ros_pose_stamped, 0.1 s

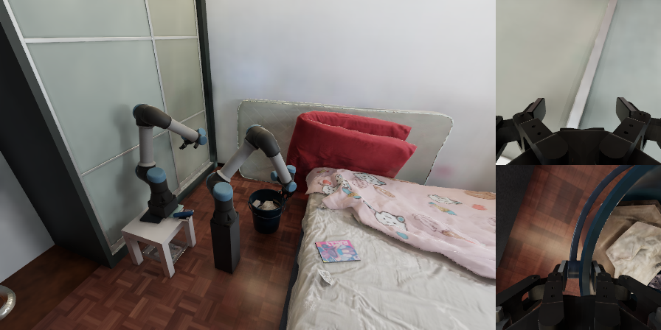R 504 -531 318, -4 8 -100, -46 88 9, 28. L 532 426 629, 11 82 -56, -94 -9 -32, 85. Camera -994 -804 1485, 81 32 -49, 37 -93 0
right_pose: {position: {x: 0.5036, y: -0.5310, z: 0.3176}, orientation: {x: 0.237, y: -0.970, z: -0.045, w: 0.009}}
right_gripper: {position: 0.0280}
left_pose: {position: {x: 0.5323, y: 0.4256, z: 0.6289}, orientation: {x: -0.701, y: 0.539, z: 0.232, w: 0.406}}
left_gripper: {position: 0.0845}

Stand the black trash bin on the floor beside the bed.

right_pose: {position: {x: 0.3940, y: -0.5857, z: 0.3219}, orientation: {x: 0.249, y: -0.967, z: -0.044, w: 0.010}}
right_gripper: {position: 0.0004}
left_pose: {position: {x: 0.5323, y: 0.4259, z: 0.6289}, orientation: {x: -0.701, y: 0.539, z: 0.232, w: 0.406}}
left_gripper: {position: 0.0850}
